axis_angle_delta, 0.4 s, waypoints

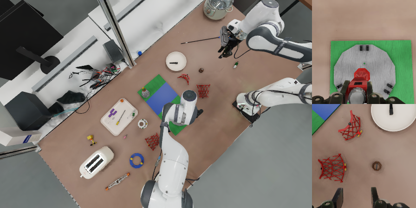R 450 -446 348, 0 19 -98, 72 -69 -13, 42. L 308 -3 214, -25 0 -97, 2 100 0, 24. Camera 409 205 1181, 10 -9 -99, -68 -74 0

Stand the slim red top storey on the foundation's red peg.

right position: -1.2 -1.4 -0.1; rotation: -0.84 0.24 -0.49 4.0
left position: -0.1 0.5 0.2; rotation: 0.12 -0.96 -0.24 0.5; gripper: 0.0
